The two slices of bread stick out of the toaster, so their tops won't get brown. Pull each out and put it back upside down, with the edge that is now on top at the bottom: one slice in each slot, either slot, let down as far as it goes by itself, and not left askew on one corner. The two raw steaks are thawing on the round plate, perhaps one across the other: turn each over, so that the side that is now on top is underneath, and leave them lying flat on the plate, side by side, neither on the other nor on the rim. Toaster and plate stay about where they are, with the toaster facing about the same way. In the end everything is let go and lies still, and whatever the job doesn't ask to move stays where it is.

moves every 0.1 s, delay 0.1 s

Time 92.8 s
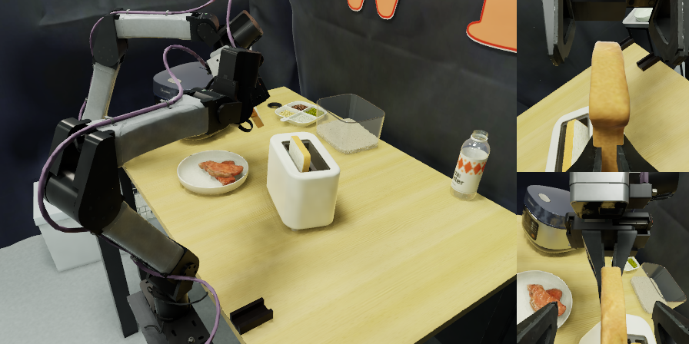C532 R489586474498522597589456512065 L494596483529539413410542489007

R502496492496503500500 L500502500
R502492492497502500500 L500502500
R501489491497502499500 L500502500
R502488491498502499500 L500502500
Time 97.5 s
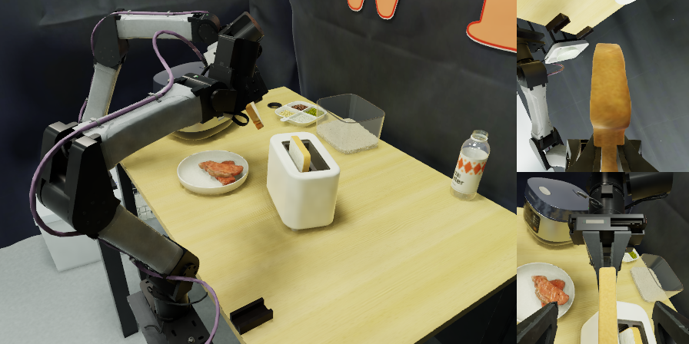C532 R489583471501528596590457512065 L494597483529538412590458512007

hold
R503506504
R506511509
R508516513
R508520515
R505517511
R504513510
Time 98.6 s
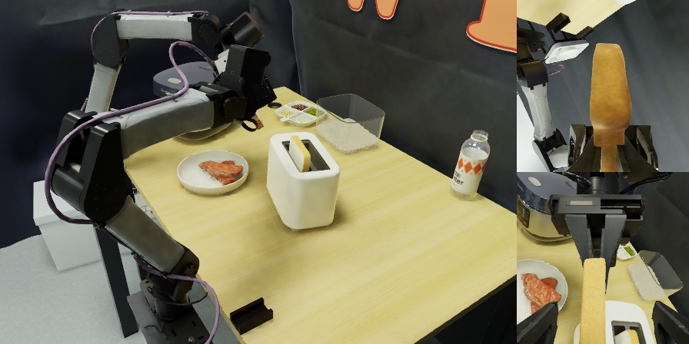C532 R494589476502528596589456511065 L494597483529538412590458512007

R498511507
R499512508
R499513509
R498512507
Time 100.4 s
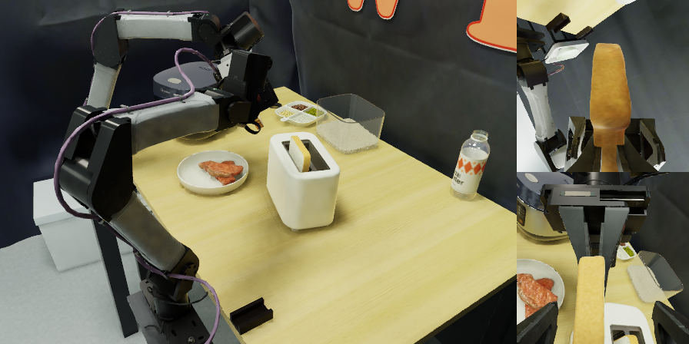C532 R495592479502527596589456511065 L494597483529538412590458512007

R497504501
R498501501
hold
hold
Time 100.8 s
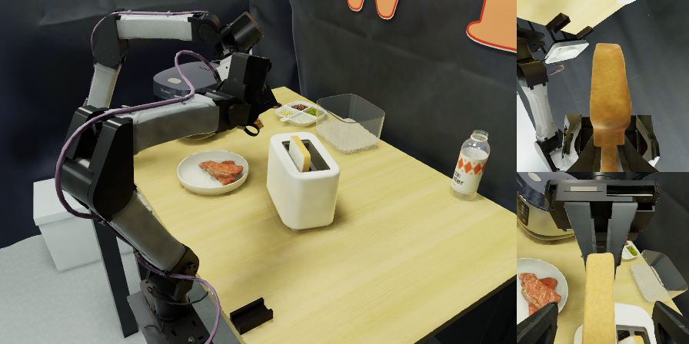C532 R494593479501527596589456511065 L494597483529538412590458512007

hold
R500501500500501501495
R500501500500501501495
R500501500500500500490
R500500499500500500490
R500500499500500500490
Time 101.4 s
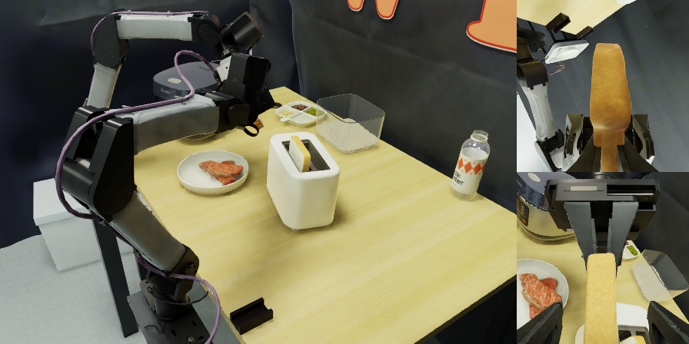C532 R494593479501528596590457511054 L494597483529538412590458512007

R500500499500500500490
R500500500500500500490
R500500499500500500490
R500500499500500500490
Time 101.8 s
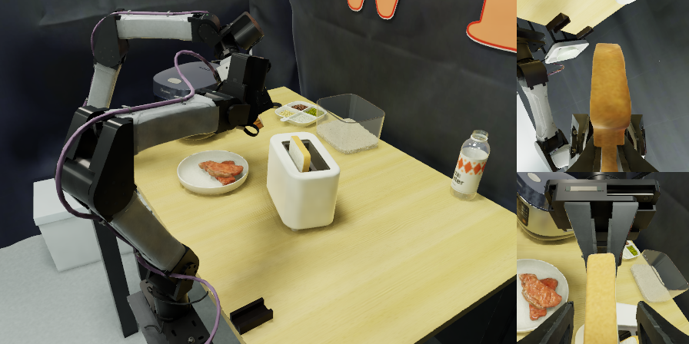C532 R494593479501528596590457511040 L494597483529538412590458512007

R500500500500500500490
R500500500500500500490
R500499499500500500490
R500500499500500500490
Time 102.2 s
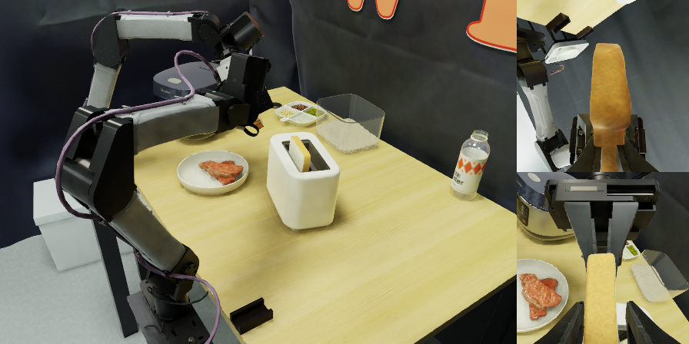C532 R494593479501528596590457511025 L494597483529538412590458512007

R500500500500500500490
R500500500500500500490
R500500499500500500491
R501499499500500500493
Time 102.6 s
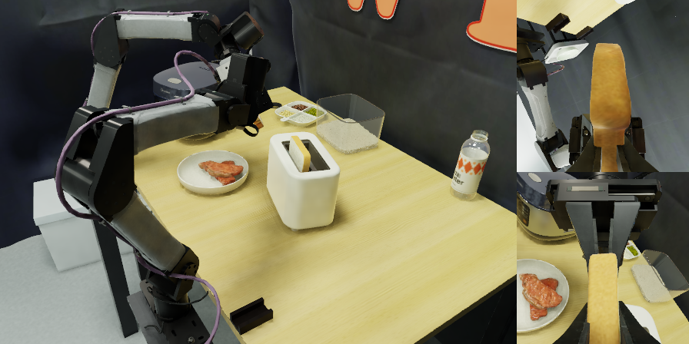C532 R494593479501528596590457511011 L494597483530538412590458512007

hold
hold
hold
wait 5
L500500500500500500540
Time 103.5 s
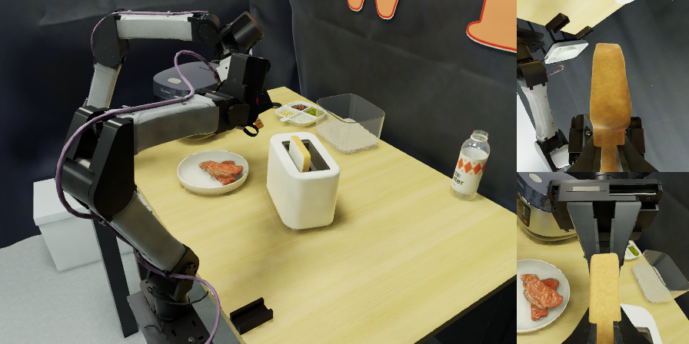C532 R494593479501528596590457512007 L494597483530538412590458512007

L500500500500500500540
L500501500500500500540
L500500500500500500534
L500500500500500500525
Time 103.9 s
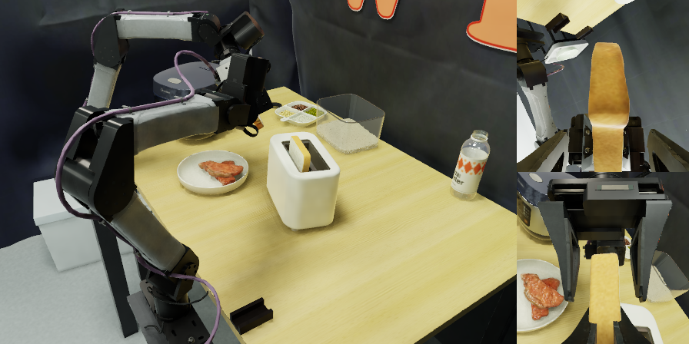C532 R494593479501528596590458512007 L494597483530538412590458512071

L500500500500500500509
hold
hold
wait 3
L495495513
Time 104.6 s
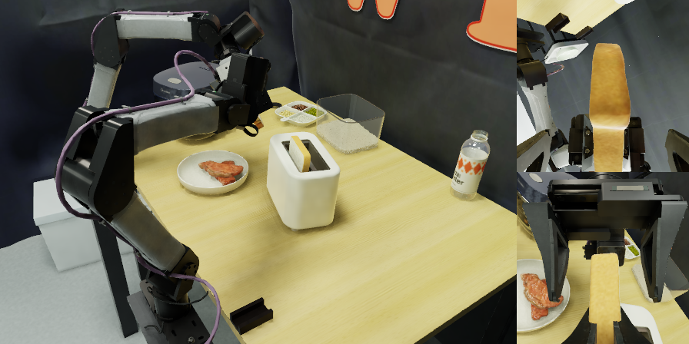C532 R494593479501528596590457512007 L494597483530538412590458512079

L490489526
L490489525
L490489529
L488493527
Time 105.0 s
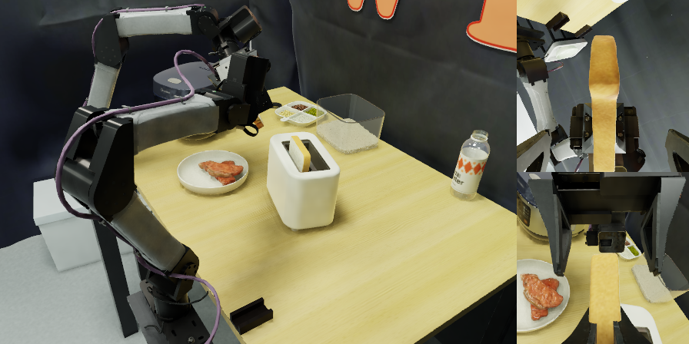C532 R494593479501528596590457512007 L492593490531537412589457513079

R513499505495501502500 L489496519
R527497510490501504500 L493502513
R537498514486501505500 L496510507500501504500
R538506511483500508500 L499514503501502503500
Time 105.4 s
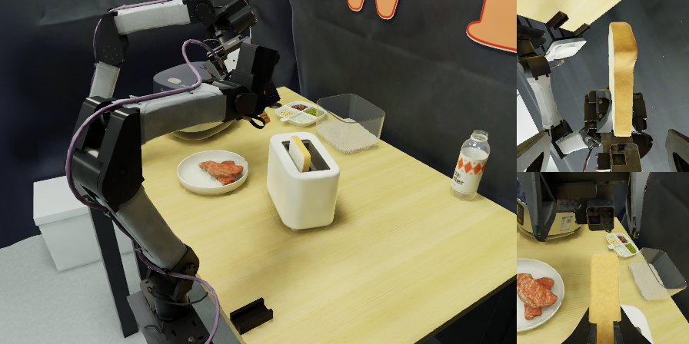C532 R502589483503532595590459511007 L489589495531537412589456512079

R535515506481499510500 L502515504503502501500
R531518503481499511500 L503516504504501499500
R530522499481498513500 L505523505508502498500
R529524496480497515500 L505529505511503496500
